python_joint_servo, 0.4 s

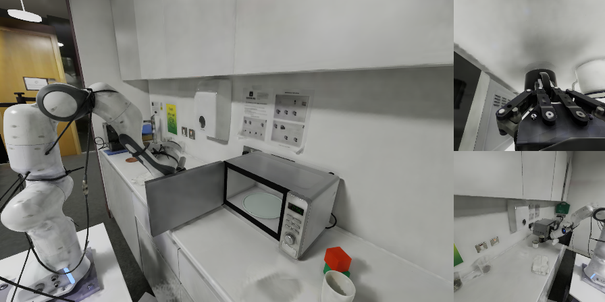R joints -20 5 14 -133 -126 176 129, 586 3 73, 70 -11 -71, 16 99 0, 12. Camera 97 -789 571, 64 71 -31, 75 -66 3
arm.servo_j([-0.346, 0.085, 0.253, -2.314, -2.199, 3.072, 2.243])
arm.gripper.move(0.012)

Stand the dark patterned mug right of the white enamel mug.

arm.servo_j([-0.359, 0.131, 0.280, -2.279, -2.338, 3.046, 2.387])
arm.gripper.move(0.000)
